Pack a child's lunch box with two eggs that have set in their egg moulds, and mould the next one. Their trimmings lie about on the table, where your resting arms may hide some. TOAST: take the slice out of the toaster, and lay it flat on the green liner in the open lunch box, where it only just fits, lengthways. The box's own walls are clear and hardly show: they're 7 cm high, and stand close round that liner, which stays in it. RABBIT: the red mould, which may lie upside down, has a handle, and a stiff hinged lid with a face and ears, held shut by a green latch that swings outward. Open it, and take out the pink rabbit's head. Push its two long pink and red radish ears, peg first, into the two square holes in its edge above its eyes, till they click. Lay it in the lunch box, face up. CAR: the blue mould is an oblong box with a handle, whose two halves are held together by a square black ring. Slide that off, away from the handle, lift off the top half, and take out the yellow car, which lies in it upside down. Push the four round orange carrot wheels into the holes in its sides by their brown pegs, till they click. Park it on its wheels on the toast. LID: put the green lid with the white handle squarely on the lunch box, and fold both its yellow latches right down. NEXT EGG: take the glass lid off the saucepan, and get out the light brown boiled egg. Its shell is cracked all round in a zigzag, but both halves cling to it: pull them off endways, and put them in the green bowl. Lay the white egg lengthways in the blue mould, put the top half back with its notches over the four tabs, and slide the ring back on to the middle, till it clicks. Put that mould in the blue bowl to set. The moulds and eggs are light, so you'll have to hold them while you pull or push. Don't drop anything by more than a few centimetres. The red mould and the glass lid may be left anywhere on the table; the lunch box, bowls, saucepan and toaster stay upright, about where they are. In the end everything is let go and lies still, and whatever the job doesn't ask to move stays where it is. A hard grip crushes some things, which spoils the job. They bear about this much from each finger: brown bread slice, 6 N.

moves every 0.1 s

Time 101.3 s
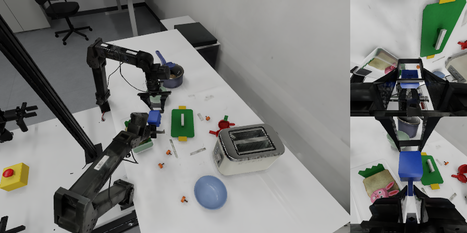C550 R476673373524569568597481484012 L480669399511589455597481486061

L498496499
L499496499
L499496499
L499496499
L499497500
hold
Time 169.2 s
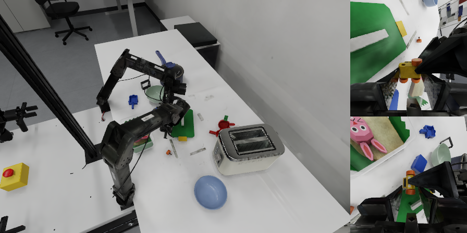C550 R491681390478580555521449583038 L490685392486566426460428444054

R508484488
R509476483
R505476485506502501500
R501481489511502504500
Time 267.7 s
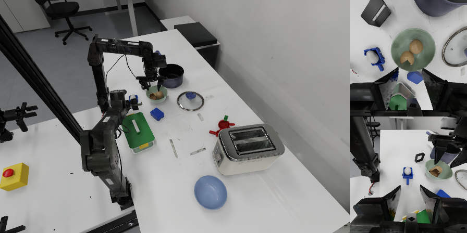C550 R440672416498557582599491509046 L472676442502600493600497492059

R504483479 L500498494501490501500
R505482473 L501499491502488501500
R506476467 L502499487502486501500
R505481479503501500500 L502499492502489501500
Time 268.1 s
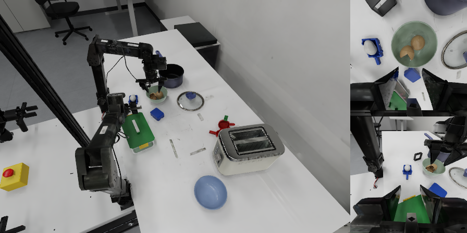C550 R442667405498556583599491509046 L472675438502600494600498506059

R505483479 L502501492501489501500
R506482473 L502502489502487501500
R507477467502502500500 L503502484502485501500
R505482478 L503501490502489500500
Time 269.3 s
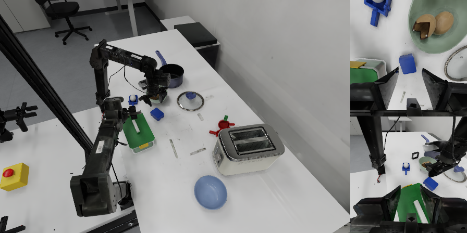C550 R444662393499556583599491507046 L476682419502600497583500555059

R500496501 L502506493502489501500
R500497501 L501506496502490501500
R500498501 L501505497501491501500
L500505497501491501500
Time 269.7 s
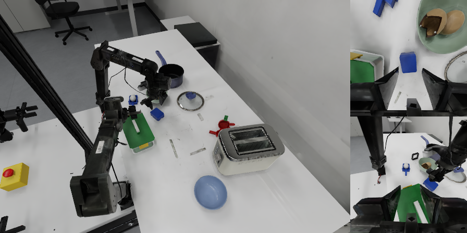C550 R444661394499555583599491507046 L477684416501600498576500565059

L500506496501491501500
L500506496501491501500
L500505498501494501500
L499503501501497501500
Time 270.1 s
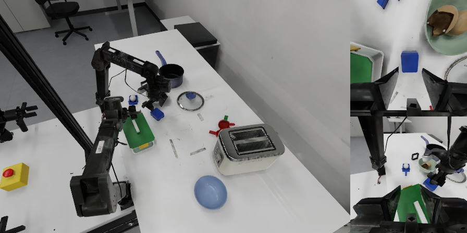C550 R444661394499555583599491507046 L478686414501600499570500571059

L498501502
L498501502
L498501502
L498501502
hold
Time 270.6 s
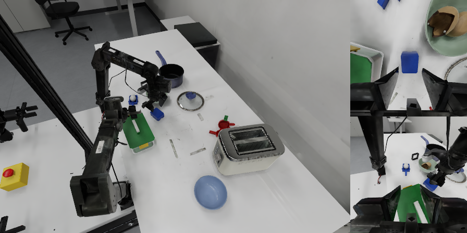C550 R444661394499555583599491507046 L477686415501600499570500571059

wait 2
L499509501500499500508
L499516500501499500508
L502515500
L503512499
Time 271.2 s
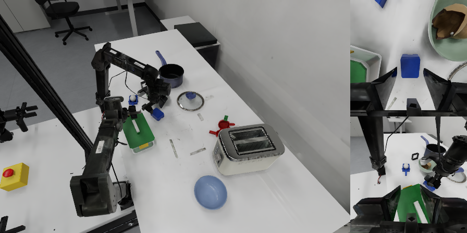C550 R444661394499555583599491507046 L476691415500600500569500572066

L502512499
L502511499
L503508499
L503507499
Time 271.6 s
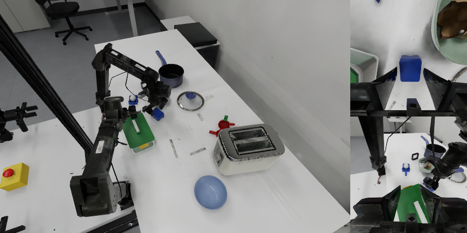C550 R444661394499555583599491507046 L477694415500600500569500572066

L502508499
L501509499
L502507499
L502504499
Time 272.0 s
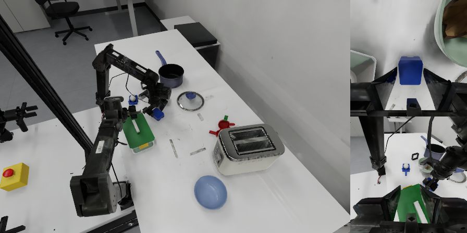C550 R444661394499555583599491507046 L477697415500600500569500572066

L502502499
hold
hold
L501501500500500500460
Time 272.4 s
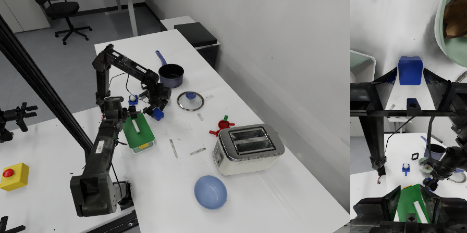C550 R444661394499555583599491507046 L477697415500600500569500572060

L501501500500500500460
L501500500500500500460
L501500500500500500460
L500485500500500500460
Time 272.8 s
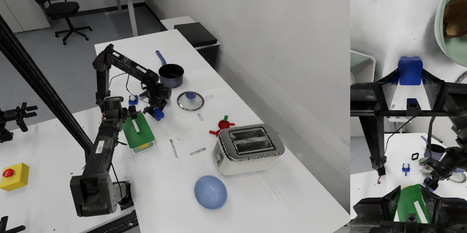C550 R444661394499555583599491507046 L477697415500600500569499572052

L500470500500500500460
L493461503500505501490
L485460507500510501490
L474469514500515501490
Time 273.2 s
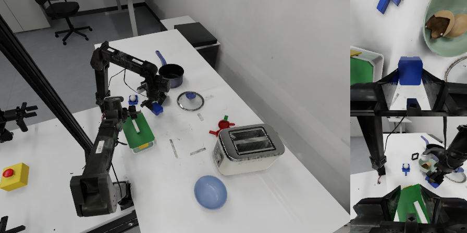C550 R444661394499555583599491507046 L475684416501600500574499567052

L468477518500517501490
L474487514500514502490
L474493514500514501490
L470496516500514501490
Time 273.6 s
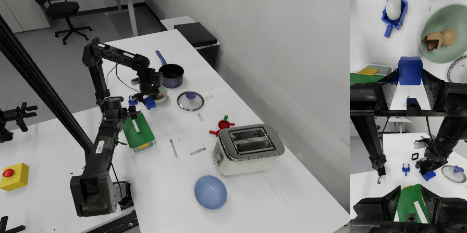C550 R444661394499555583599491507046 L465680423500600501584500554052

L470495517500514500490
L470498517500514500490
L468501519500515500490
L470501518500515499490
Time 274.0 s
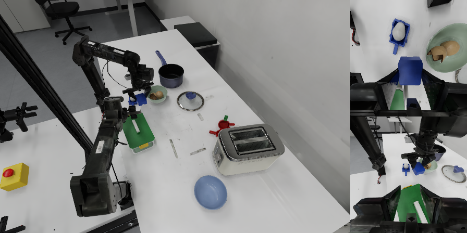C550 R444661394499555583599491507046 L453680430499600501592500540052

L474501516500514499490
L478501514500513499490
L481501512500512499490
L484501509500510499490
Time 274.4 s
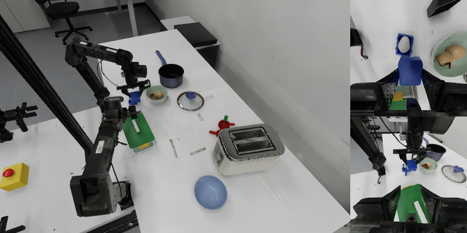C550 R444661394499555583599491507046 L445681435500600501596500527052

L489500506500507500490
L491500505500507500490
L491499505500508499490
L491499505500508499490
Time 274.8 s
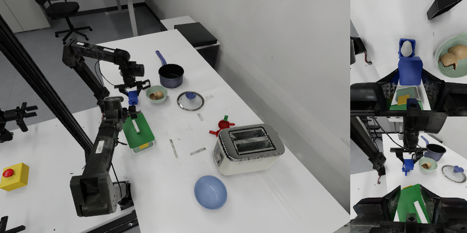C550 R444661394499555583599491507046 L441681437500600501598500519052

L492499505500507500490
L492499504500507500490
L492499504499507500490
L493499503499506499490
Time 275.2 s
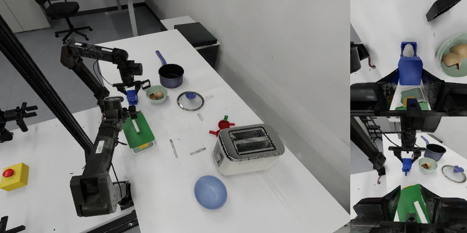C550 R444661394499555583599491507046 L439681439500600501599500512052

L496499501500503499490
L498498500
hold
hold
hold
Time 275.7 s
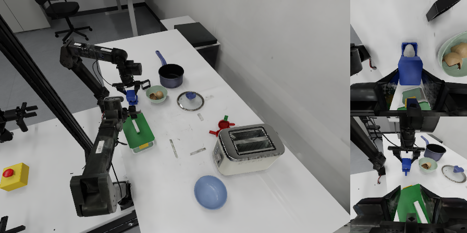C550 R444661394499555583599491507046 L438681439500600501599500510052

hold
hold
hold
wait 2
L499505509
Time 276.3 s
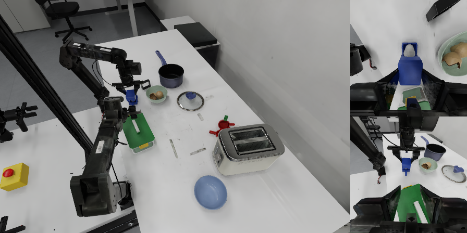C550 R444661394499555583599491507046 L438681439500600501599500510052

L498511517
L499514520
L502513517
L503508510
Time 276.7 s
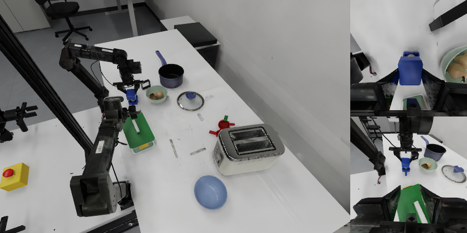C550 R444661394499555583599491507046 L437686446499600501599501511052

L503509504
L503511500
L503512500
L504507500
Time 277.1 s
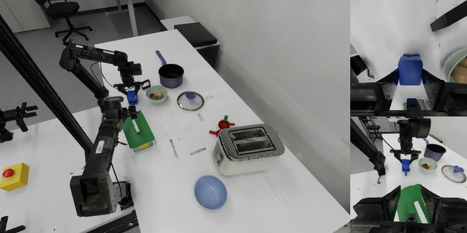C550 R444661394499555583599491507046 L437689446500600501600500510052

L503506500
L503507500
L503507500
L503507500
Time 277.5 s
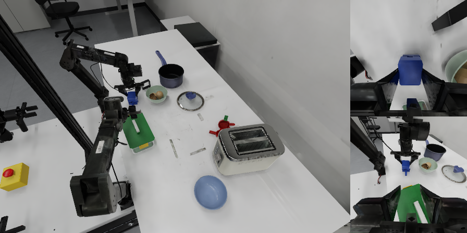C550 R444661394499555583599491507046 L437692446500600501600500510052

L503507500
L502506499
L502503500
L502502500
L502502499
L502502499
L502502499
L502502500
L502502500
L502502500
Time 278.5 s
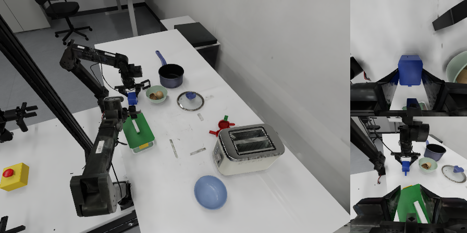C550 R444661394499555583599491507046 L437693446500600501600500510052

R498495513496500500483 L502502499499501500524
R495491527492499501483 L502502500499501500524
R495492530491499502490 L501501499499500500520
R494505528490499502500 L501488499
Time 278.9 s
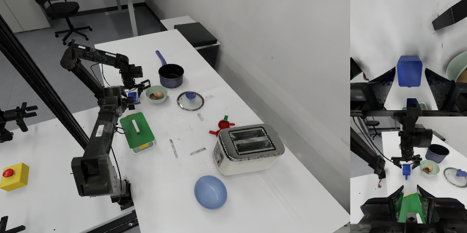C550 R442657404498561579599493508031 L437693447500600500600500509074

R495514530490500502500 L500478499
R495518529491500502500 L499473499
R496522526493500502500 L498477502498498500500
R496526525494500502500 L500479505497495500500
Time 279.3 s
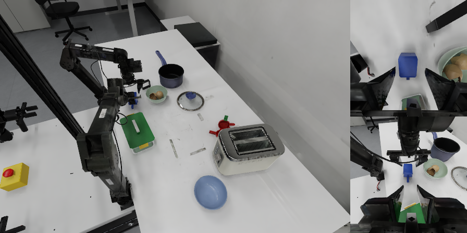C550 R440664415497569573600496509031 L438685447502600499599498511074

R496528524494500502500 L501481507497494500500
R497529521495500502500 L505486514495492499500
R498532518496500501500 L508490522494490499500
R498533516496500501500 L510492524494491499500
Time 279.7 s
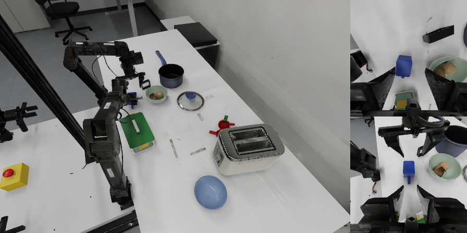C550 R439675423496573568600498509031 L441680454504600494597498524074

R498535513496500501500 L512494526494491498500
R499536511497500502500 L514496529493491498500
R499537509497500501500 L515497530494491498500
R500525504 L515500529494491497500
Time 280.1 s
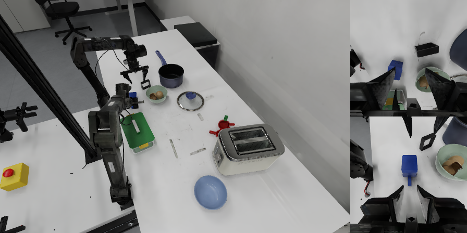C550 R438688427495576565600499509031 L446679465507599488593498537074

R500511501 L513502527494491497500
R500503500 L512503523495492497500
R500503499 L510502518496494498500
R500503499 L507501510498497499500
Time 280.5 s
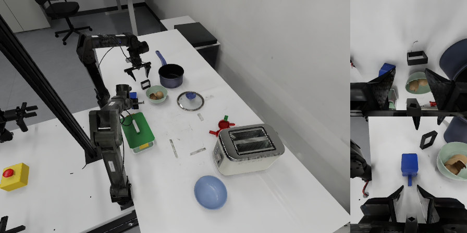C550 R438688427495576565600499509031 L450680474511598483589498546074

R501504499 L505502508498496499500
R501503499 L505503508497495498500
R500503499 L505504509497495498500
R500502499 L505504508497495499500
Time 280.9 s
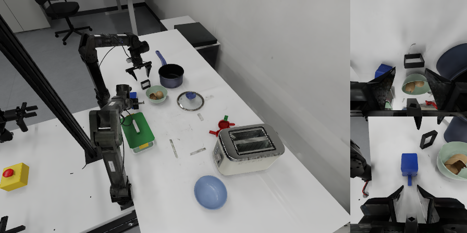C550 R438689427495576565600499509031 L451681476513597481586498551074

R500502499 L505503507497496499500
L505503507498496499500
L505503506498496499500
L504502505498496499500
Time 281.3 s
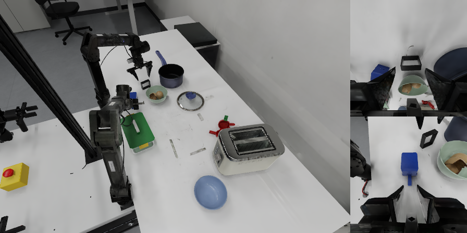C550 R438689427495576565600499509031 L452683479515597479584499554074

L503501503498497499500
L502500502
hold
hold
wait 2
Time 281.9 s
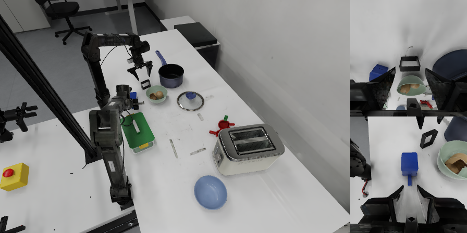C550 R438689427495576565600499509031 L453683479515596479583499556074

hold
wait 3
R499507506 L502509497
R498513510 L503515496501499501500
R498512512 L504516495
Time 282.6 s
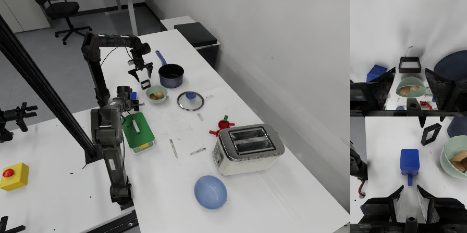C550 R438694428495578563600499509031 L453686478515596478583500556074

R498505512 L504514497
R499502512 L503512498
R499503510 L502511499
R499502507 L501508499
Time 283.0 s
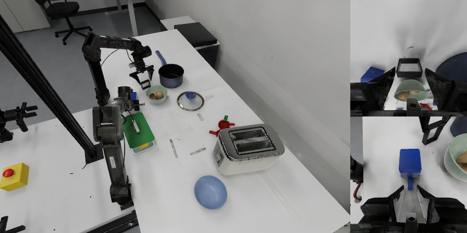C550 R438697431495577563600499509031 L455690477516596479582499557074

R499501507 L501507499
R499501508 L501508499
R499502508 L501509498
R499502507 L501508498
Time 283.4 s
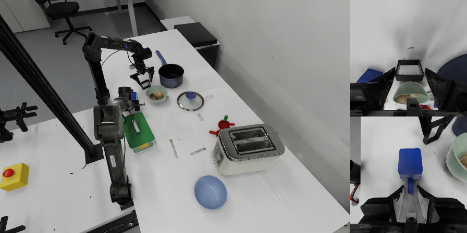C550 R437698433495577564600499509031 L455693477516596479582499557074

R499499505 L500505499
R500499503 L500503500
R500499502
hold
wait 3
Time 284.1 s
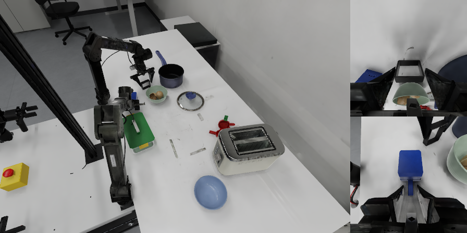C550 R437698434495576564600499509031 L455694477516596479582499557074

hold
hold
hold
R500500500499500500469 L500500500500499500460
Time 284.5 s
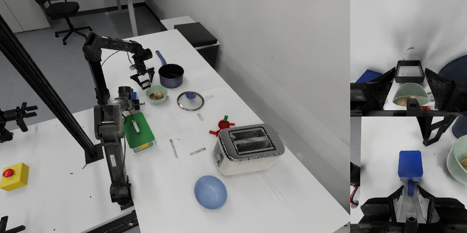C550 R437698434495576564600499509024 L455694477515597479582499557068

R500500500499500500469 L500500500500499500460
R500500499500500500482 L500500500500500500460
R500500499500500500489 L500500500500500500460
R500484499500500500489 L500483500500500500460
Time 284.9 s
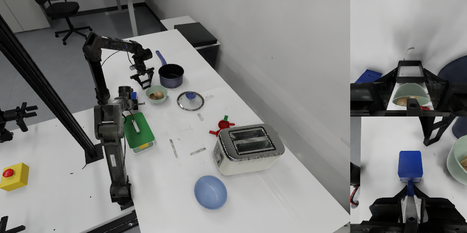C550 R437698434495577564600499509012 L455693477515597479582499557061

R500469499500500500489 L499467500
R511456498500497498490 L498458489500505498490
R521449498502494495490 L496458478500511496490
R531461495502493494490 L497468467500514494490
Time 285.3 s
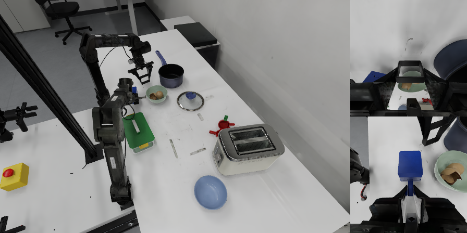C550 R442684433494578563599496513012 L455679473517597480586495551061

R533473493501493494490 L498477465499513494490
R529481494500494495490 L498484466499512494490
R518484497501495496490 L499489477499508496490
R514488499502494497490 L499495482499507496490
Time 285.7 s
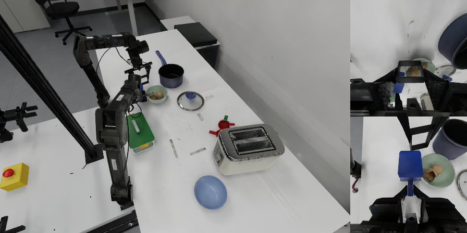C550 R453679430496579561598491519012 L455674462520595478591490539061

R513492499502494497490 L500499486500507497490
R515493499502495497490 L501500487500507496490
R513492500503496497490 L502499490500505496490
R508493500503496498490 L502499492500504496490
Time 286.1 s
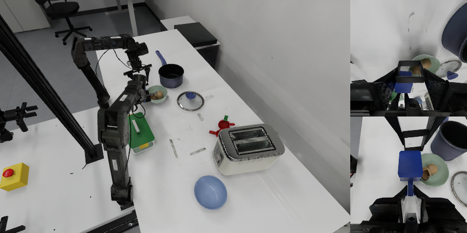C550 R458679429496579561596487523012 L454675458521595477593488533061

R506493500503496499490 L501499493500504496490
R506494500502497499490 L501499493500504497490
R507494501502497499490 L502499493500504497490
R506494501502497498490 L502499493500504497490
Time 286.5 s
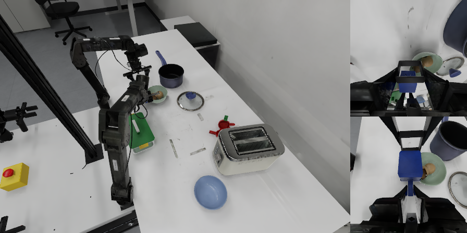C550 R461679428496580560596486526012 L454675456521595476594486530061

R505493501503497499490 L502498495499503497490
R502493502503498500490 L502498497499502497490
R500493502503499500490 L501498498
R498493503 L501497499
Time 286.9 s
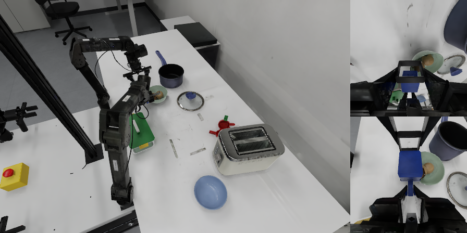C550 R462679428496580560595485527012 L454675455522594476595485528061

R498493503 L502497499
R499493503 L502498499
R499493503 L501498499
R499495503 L501498500
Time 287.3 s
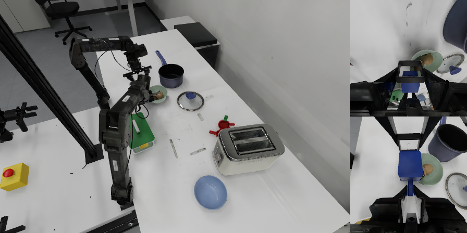C550 R462678428496579562595484527012 L454675455523594475595484528061

R499497502
hold
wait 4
L502501496
L504502491501501499490
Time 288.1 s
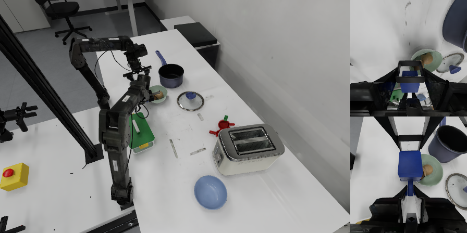C550 R462678428495578562595484527012 L455675454524594475595483527061

L506502488
L505502489
L504501489
L503501489
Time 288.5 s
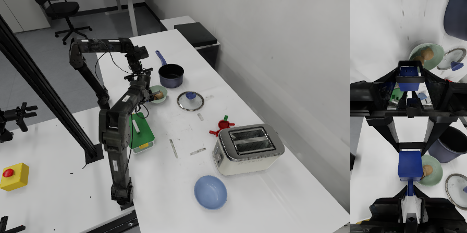C550 R462678428496578562595484527012 L457675449524594475595482525061

L503501489
L503501488
L504500487
L504500488500499499490
